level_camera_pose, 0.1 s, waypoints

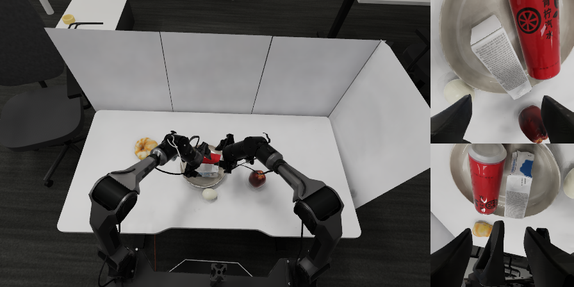R 33 831 444, -51 82 25, -7 25 -97, 52. L -26 871 424, 38 92 9, 48 -28 83, 68. Camera 994, 2 85 52, 100 -2 0
R508708361449582525493525403052 L494718356538592509548472583068

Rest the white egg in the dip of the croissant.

R515699362449582526492525404052 L495718345534593515555467577068
